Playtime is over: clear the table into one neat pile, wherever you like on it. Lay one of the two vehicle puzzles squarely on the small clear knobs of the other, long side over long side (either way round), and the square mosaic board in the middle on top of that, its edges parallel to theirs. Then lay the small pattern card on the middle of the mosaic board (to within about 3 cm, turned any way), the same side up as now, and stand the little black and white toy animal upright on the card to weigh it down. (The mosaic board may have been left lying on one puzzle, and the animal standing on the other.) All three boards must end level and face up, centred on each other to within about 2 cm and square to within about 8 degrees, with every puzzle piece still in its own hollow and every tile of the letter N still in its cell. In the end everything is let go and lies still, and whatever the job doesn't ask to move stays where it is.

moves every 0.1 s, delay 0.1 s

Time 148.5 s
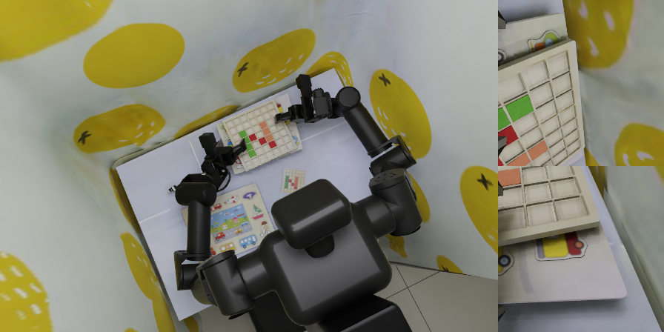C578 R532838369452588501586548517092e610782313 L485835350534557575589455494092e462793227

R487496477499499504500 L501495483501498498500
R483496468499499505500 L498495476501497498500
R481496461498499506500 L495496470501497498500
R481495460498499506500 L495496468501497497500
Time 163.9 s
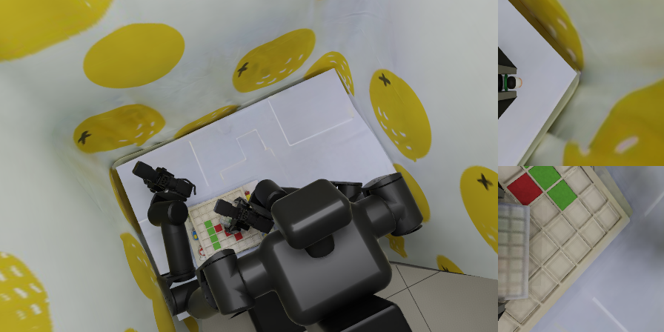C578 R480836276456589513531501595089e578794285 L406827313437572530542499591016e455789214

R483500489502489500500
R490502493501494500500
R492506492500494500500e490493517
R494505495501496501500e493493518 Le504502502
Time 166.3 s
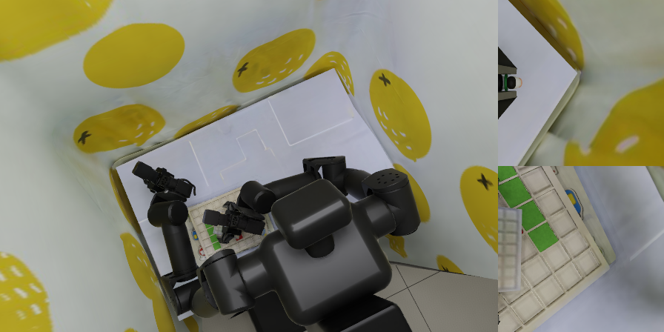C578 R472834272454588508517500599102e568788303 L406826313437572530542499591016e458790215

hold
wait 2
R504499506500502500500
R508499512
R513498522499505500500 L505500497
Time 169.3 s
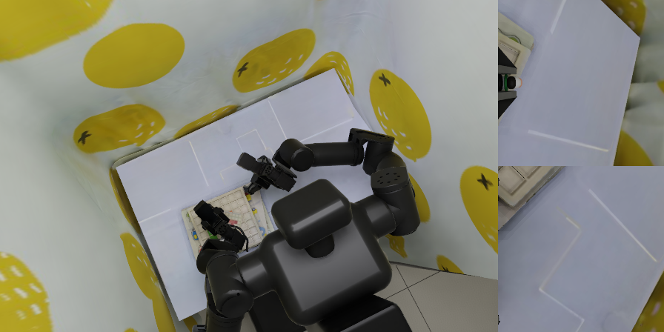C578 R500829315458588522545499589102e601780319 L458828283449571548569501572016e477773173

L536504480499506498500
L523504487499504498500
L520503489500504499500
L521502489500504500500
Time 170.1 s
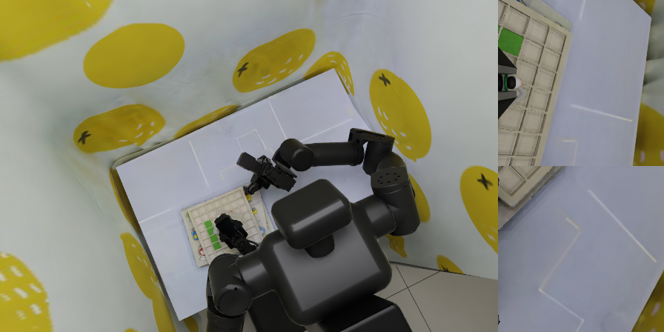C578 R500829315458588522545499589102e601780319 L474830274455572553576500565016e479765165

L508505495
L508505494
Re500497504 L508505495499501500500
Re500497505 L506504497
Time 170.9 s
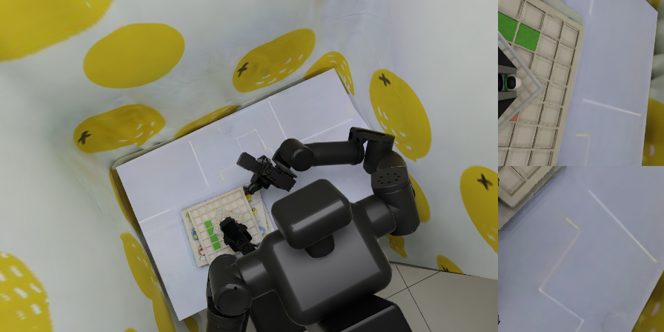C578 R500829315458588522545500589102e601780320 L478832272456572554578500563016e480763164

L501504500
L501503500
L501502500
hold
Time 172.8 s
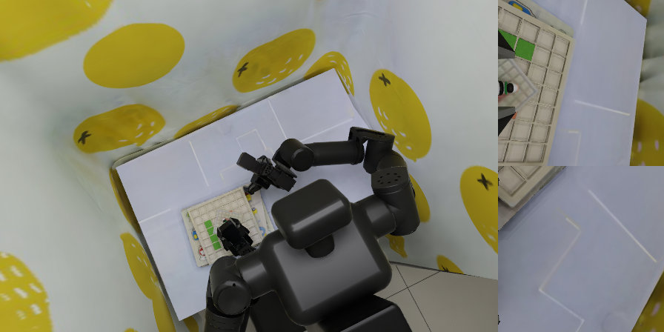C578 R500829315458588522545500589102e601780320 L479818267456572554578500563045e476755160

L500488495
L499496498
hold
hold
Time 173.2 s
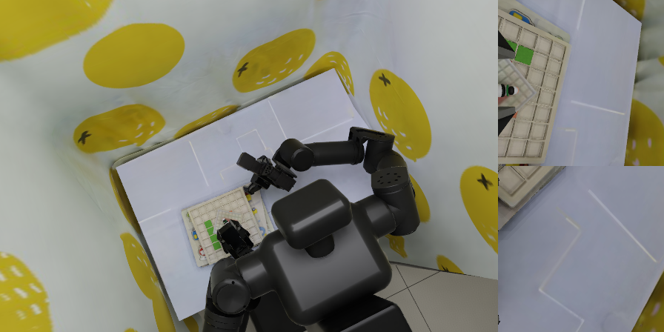C578 R500829315458588522545500589102e601780320 L479815266457572554578500563045e475752159

hold
hold
hold
hold
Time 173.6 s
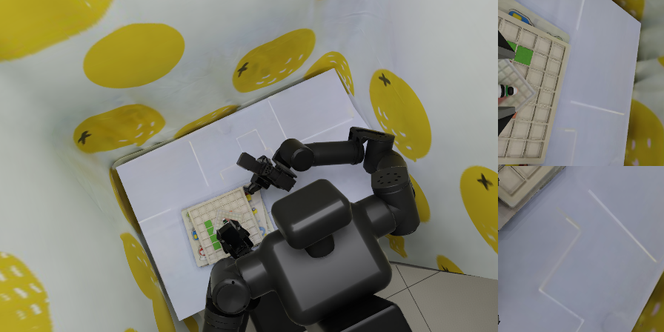C578 R500829315458588522545500589102e601780320 L479815266457572554578500563045e475752159

hold
hold
hold
hold
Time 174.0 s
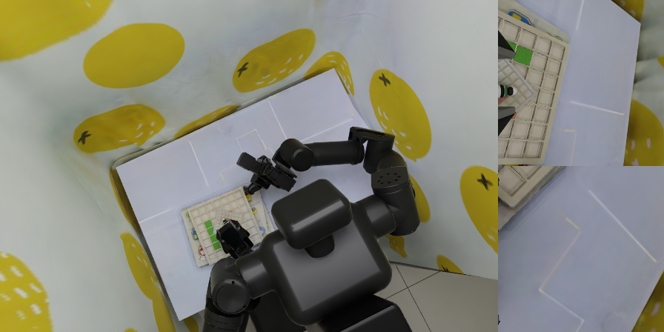C578 R500829315458588522545500589102e601780320 L478815266456572554578500563045e475752159

hold
hold
hold
hold
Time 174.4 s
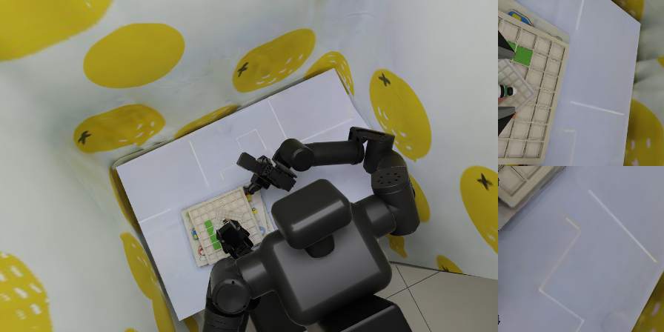C578 R500829315458588522545500589102e601780320 L478815266456572554578500563045e475752159

done
